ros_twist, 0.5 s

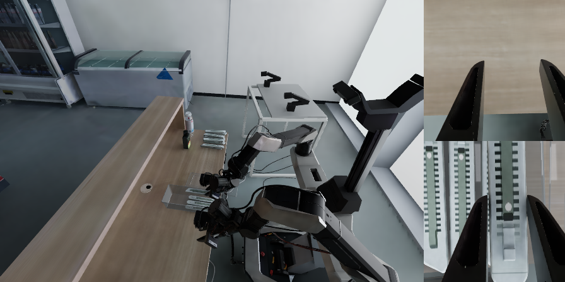R 506 -30 82, 65 -17 -74, -7 -98 16, 22. L 500 204 136, 71 -4 -70, -6 -100 0, 33. Camera 422 538 864, 8 -78 -62, -99 -11 0

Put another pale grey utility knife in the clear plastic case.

right_twist: {linear: {x: -0.005, y: 0.001, z: -0.055}, angular: {x: 0.00, y: 0.00, z: 0.01}}
right_gripper: {position: 0.037}
left_twist: {linear: {x: 0.000, y: 0.000, z: 0.000}, angular: {x: 0.00, y: 0.00, z: 0.00}}
left_gripper: {position: 0.034}
